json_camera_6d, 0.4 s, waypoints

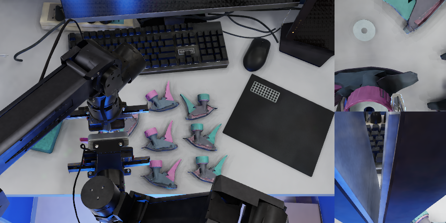R -130 52 813, -14 -81 57, 99 -8 13, 31. L -126 35 792, -7 43 90, 99 -9 11, 0. Camera 870, 7 -44 -90
{"right": {"position": [-0.130, 0.052, 0.813], "rotation": [0.060, -0.584, -0.810, 0.988, -0.081, 0.132], "gripper": 0.031}, "left": {"position": [-0.126, 0.035, 0.792], "rotation": [-0.129, -0.900, 0.416, 0.989, -0.089, 0.114], "gripper": 0.000}}

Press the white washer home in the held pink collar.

{"right": {"position": [-0.131, 0.056, 0.819], "rotation": [0.031, -0.596, -0.803, 0.989, -0.100, 0.112], "gripper": 0.018}, "left": {"position": [-0.126, 0.025, 0.764], "rotation": [-0.129, -0.893, 0.430, 0.989, -0.083, 0.126], "gripper": 0.000}}
